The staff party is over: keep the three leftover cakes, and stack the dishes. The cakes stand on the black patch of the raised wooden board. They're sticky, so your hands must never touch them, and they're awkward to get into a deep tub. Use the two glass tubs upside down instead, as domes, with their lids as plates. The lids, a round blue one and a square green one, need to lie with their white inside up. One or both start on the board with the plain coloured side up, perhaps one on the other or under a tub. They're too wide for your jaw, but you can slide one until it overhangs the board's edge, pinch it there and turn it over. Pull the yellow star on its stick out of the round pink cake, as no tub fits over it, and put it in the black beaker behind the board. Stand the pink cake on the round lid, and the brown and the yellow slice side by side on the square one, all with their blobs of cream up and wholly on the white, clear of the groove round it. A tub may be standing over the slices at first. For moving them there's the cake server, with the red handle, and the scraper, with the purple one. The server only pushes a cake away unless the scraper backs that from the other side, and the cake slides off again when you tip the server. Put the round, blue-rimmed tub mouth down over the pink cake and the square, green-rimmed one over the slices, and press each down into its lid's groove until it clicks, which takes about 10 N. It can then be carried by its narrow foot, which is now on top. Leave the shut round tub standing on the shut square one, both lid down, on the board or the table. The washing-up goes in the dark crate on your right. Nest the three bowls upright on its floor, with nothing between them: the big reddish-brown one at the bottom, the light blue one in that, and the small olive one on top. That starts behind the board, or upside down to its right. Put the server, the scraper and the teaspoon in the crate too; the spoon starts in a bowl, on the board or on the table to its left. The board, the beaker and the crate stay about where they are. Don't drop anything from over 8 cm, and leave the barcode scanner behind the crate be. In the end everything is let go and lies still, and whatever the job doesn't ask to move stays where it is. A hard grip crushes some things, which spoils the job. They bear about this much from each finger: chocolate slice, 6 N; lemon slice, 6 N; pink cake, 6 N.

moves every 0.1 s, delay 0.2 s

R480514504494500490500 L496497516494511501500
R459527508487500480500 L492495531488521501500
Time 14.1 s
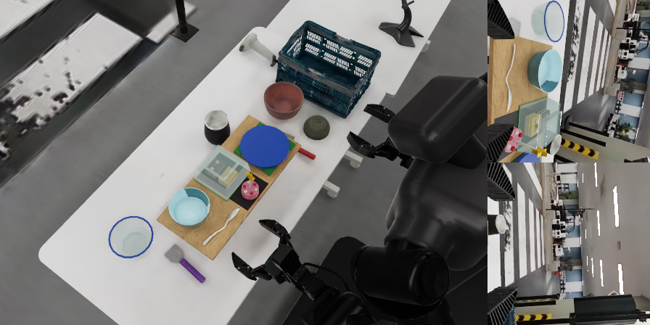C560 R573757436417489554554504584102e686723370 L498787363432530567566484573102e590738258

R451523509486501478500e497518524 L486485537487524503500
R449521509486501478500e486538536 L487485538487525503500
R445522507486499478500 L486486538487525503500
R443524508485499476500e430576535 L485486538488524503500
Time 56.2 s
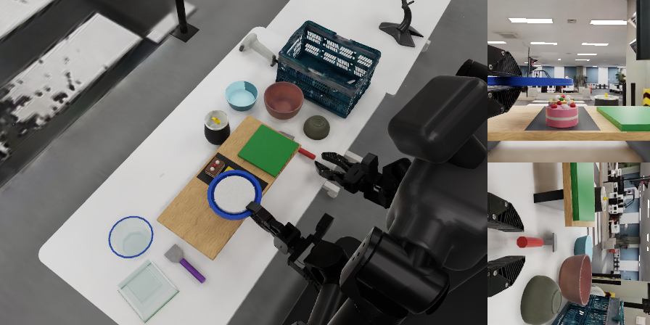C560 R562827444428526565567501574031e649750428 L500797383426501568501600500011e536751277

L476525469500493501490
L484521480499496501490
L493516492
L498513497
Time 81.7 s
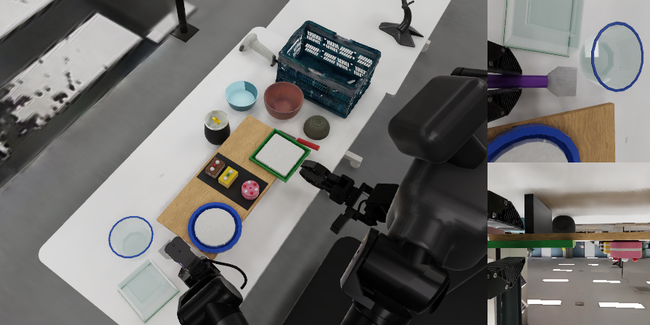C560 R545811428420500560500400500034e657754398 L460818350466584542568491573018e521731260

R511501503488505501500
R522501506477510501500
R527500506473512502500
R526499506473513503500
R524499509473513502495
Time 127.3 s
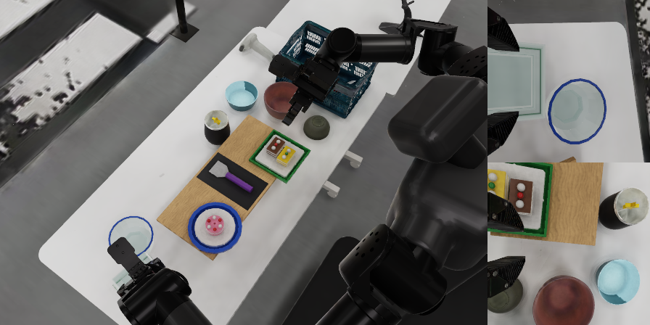C560 R531790455477596515552498586032e622725460 L428806341466587536573500569076e506721269

R461507451500503501500e460509483
R461508451500503501500e459504483
R462508452501502501500
R462510451501503501500
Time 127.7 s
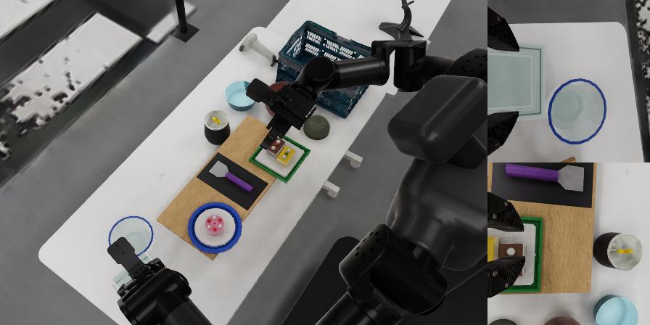C560 R514792434476596516556500583032e606732452 L428806341466587536573500569076e506721269

R467510457
R472509464500502500500e467495480
R481506479e476489492
R487503487
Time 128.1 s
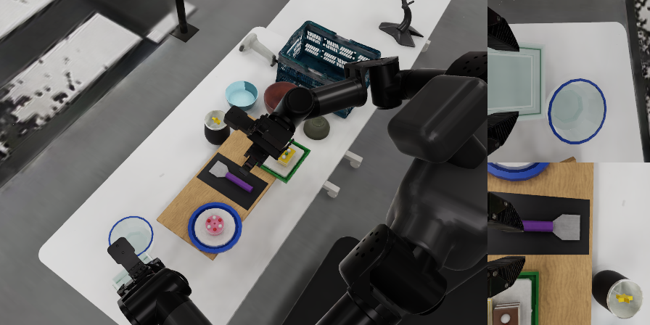C560 R500796416476595517559500581032e591734443 L428806341466587536573500569076e506721269

R495502496
R498501498
hold
hold
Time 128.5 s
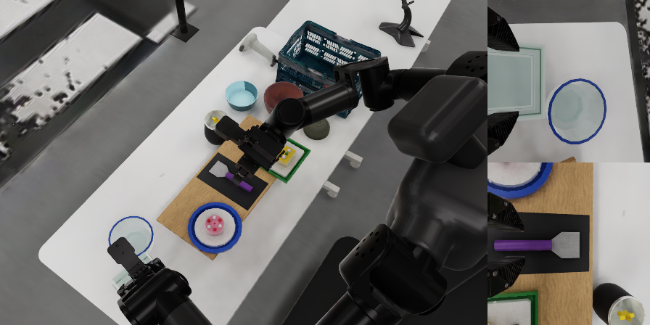C560 R497796412476595518559500581032e586732440 L428806341466587536573500569076e506721269

R495513506500501501500
R490525510
R493530510
R494528507
R496521505e493494499
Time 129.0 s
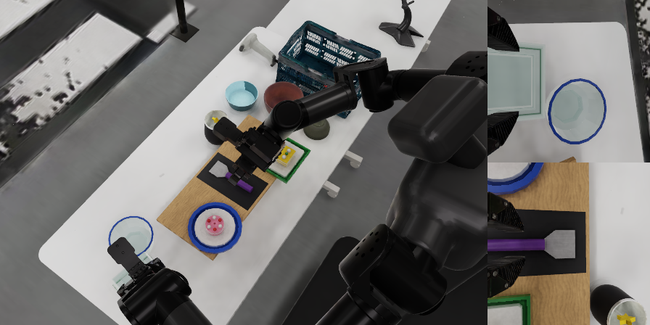C560 R494804415475595518560501580032e585732439 L428806341466587536573500569076e506721269

R497515503e493493501
R498506504501500500468
R500502502501500500468
R499500500500500500478
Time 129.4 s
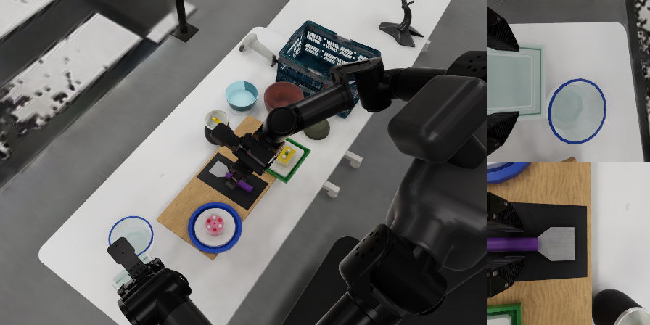C560 R492811417475595518560500580023e583731439 L428806341466587536573500569076e506721269

R499500500500500500483
R500500500500500500483
R500500499500500500483
R500495499
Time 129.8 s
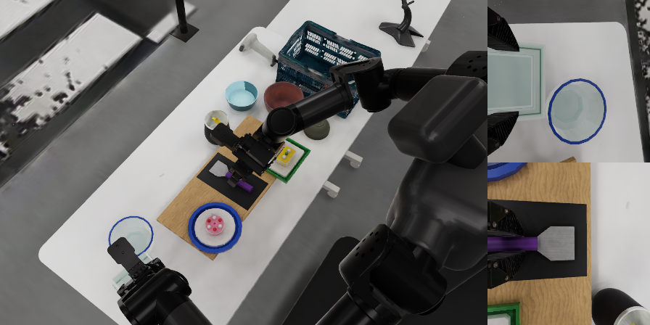C560 R492811417475595518560500580018e583730439 L428806341466587536573500569076e506721269

R500490499
R500480500
R500473501
R500468500
R500466499e498484514
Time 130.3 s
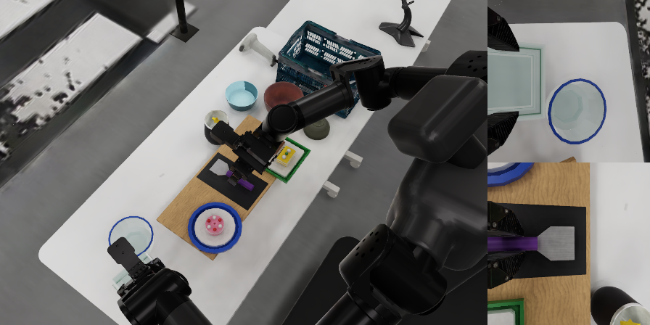C560 R493804416476595519560500580018e583729440 L428806341466587536573500569076e506721269

R499479500e498486511
R499492503
R502501501
hold
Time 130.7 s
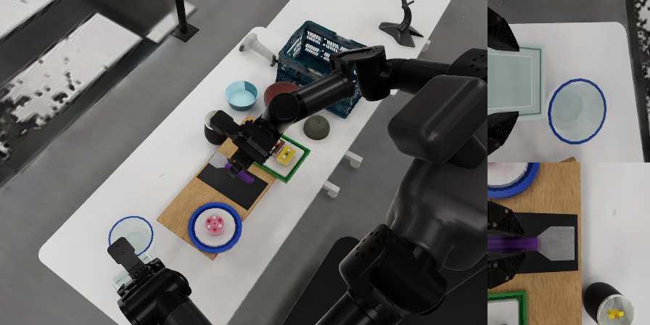C560 R493795416475595518560500580018e583725444 L428806341466587536573500569076e506721269

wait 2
R516500518499501499490
R531499536499502499490
R537498547499504498490
R536496541498503498490
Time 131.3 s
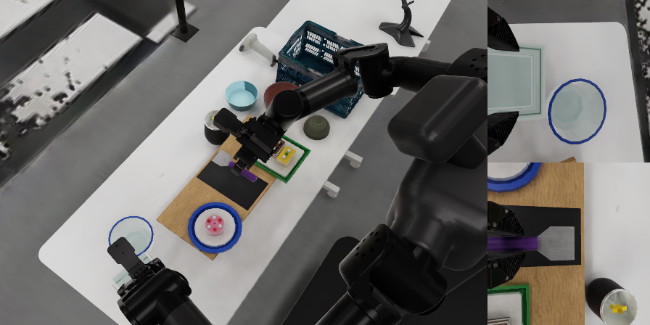C560 R499796424477595518561500579018e589724449 L428806341466587536573500569076e506721269

R535496542e537485529
R536497542498502499490e538482527
R536496542498502499490
R535496543499502499490
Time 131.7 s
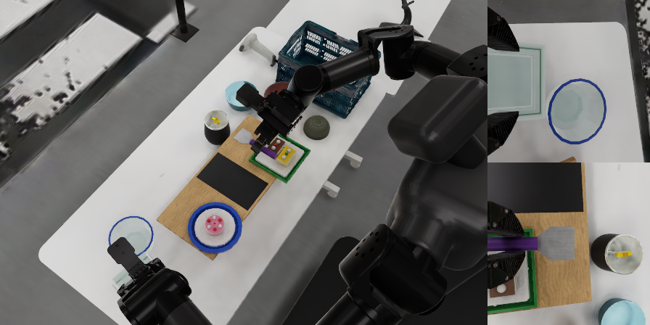C560 R515795441480597516564500577018e605720460 L428806341466587536573500569076e506721269

R536496543499503499490
R536496542498503499490
R536497543498503498490
R535496543499503498490
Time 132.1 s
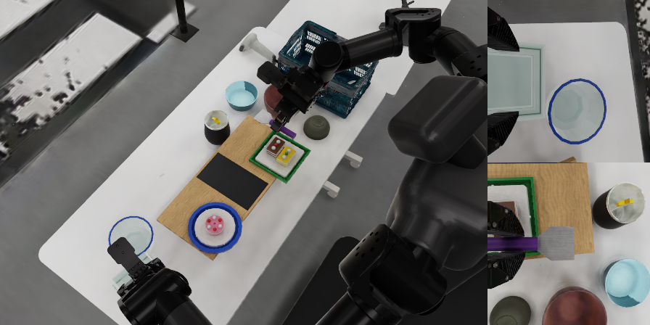C560 R531794458482597515567501574018e620713467 L428806341466587536573500569076e506721269

R535496544499503499490
R535496545498503499490
R536496546499503499490
R536495546499503499490
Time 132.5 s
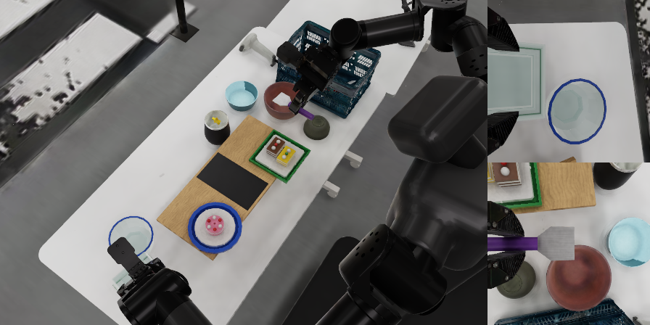C560 R546793475486598512569501572018e632707469 L428806341466587536573500569076e506721269

R536496545499503498490
R536496546499503498490
R536496545499503499490
R536495546499504499490e509496499
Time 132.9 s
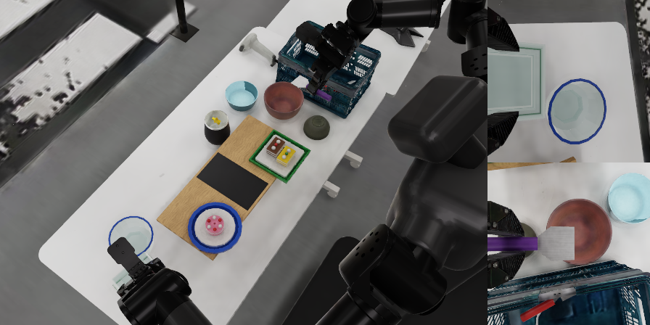C560 R562792492488599510571501570018e640701470 L428806341466587536573500569076e506721269

R538495548499504498490e504498500
R539496548499504498490
R536497545499504499490
R534497543499504499490
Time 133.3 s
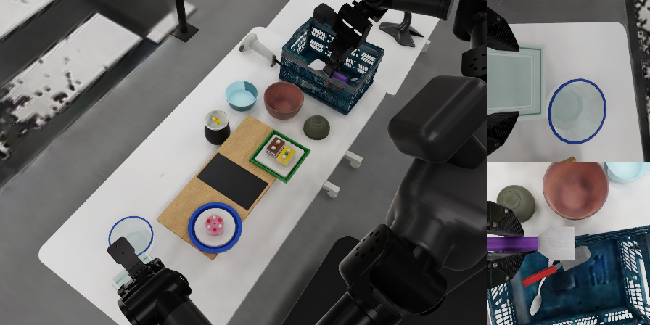C560 R578791510491599509574501567018e642699470 L428806341466587536573500569076e506721269

R529505536498503499490
R523513530498503499490
R516528519498503498490
R511538512498504498490
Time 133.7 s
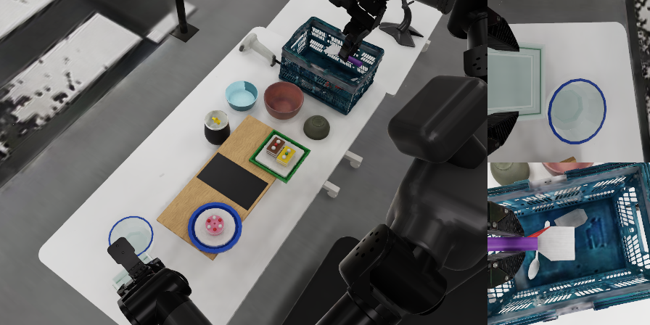C560 R590794526493600507577501564018e637700471 L428806341466587536573500569076e506721269

R506549504498503498490
R505555501498503497490
R504552498498502498490
R504544499
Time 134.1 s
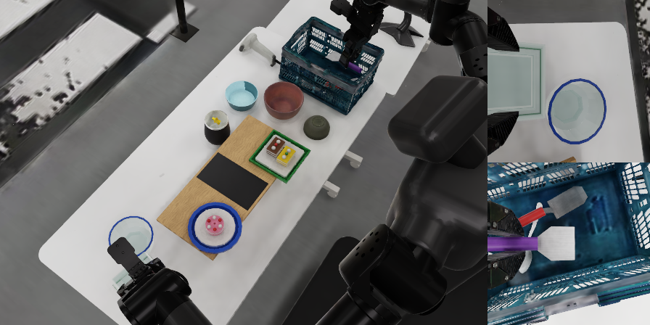C560 R593812529495600505579501561018e625706469 L428806341466587536573500569076e506721269

R507531501
R505521499
R504509501500501498514
R504503501500501498513
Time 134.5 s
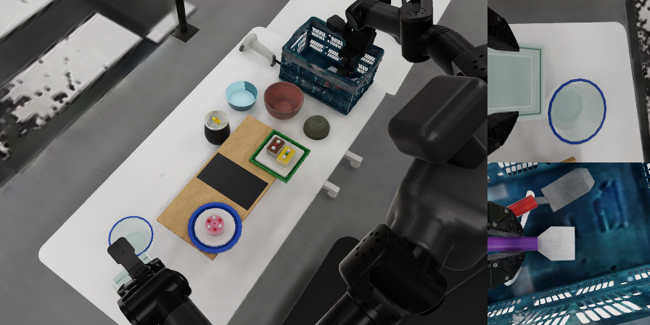C560 R592826528495600504579501561018e610714465 L428806341466587536573500569076e506721269

R501499502500501500511e502499501
R500499501e506498503
hold
R496501497
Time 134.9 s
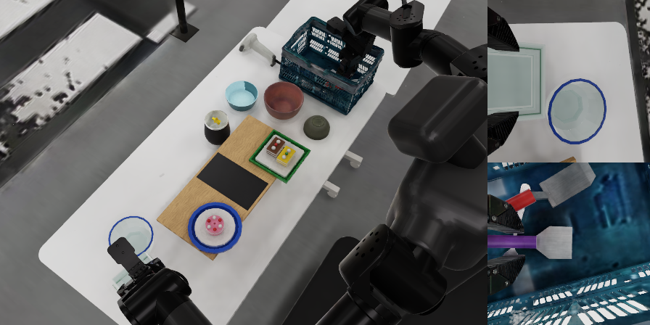C560 R594826529498600505580498561029e606716463 L428806341466587536573500569076e506721269

hold
R501488502
R501477501
R499471502e547481518
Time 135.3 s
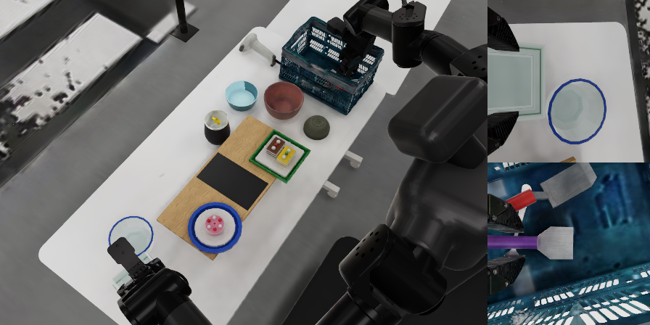C560 R594826528497600503580500560029e610714464 L428806341466587536573500569076e506721269

R499471501
R496483501
R498493503
R499497503
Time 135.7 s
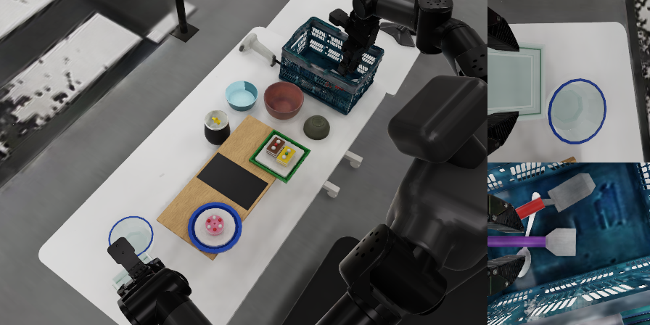C560 R594816528497600504580501560029e621709469 L428806341466587536573500569076e506721269

R500498504
R500498504
R499498503
R499498501
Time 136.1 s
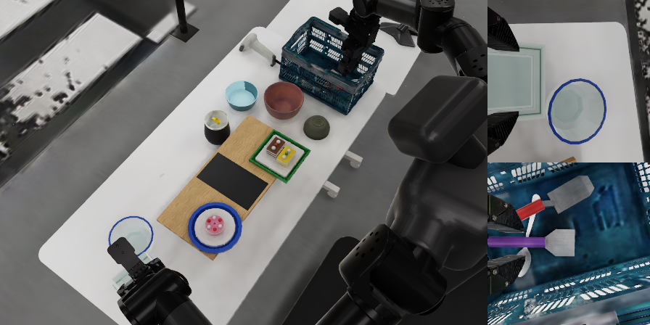C560 R594816528497600504580500560029e622709469 L428806341466587536573500569076e506721269

hold
hold
hold
hold
